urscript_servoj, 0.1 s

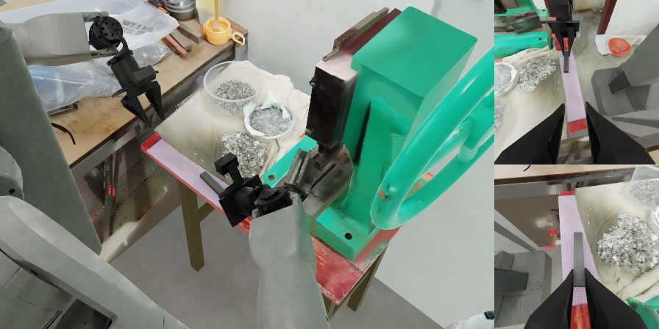R joints -22 -45 59 98 -19 -17 38, 450 -33 17, 8 76 -65, 99 -11 0, 17. L joints 9 51 -28 -101 10 7 72, 445 182 106, -11 -76 -65, -99 14 1, 33. Camera -7 -512 1004, 45 41 -80, 69 -73 1
servoj([-0.3924, -0.7884, 1.0256, 1.7061, -0.3272, -0.2915, 0.6627]) # right
rq_move(207) # right
servoj([0.1557, 0.8887, -0.4970, -1.7613, 0.1777, 0.1242, 1.2513]) # left
rq_move(161) # left

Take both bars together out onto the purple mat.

servoj([-0.3876, -0.7861, 1.0258, 1.7052, -0.3295, -0.2832, 0.6579]) # right
rq_move(159) # right
rq_move(158) # left
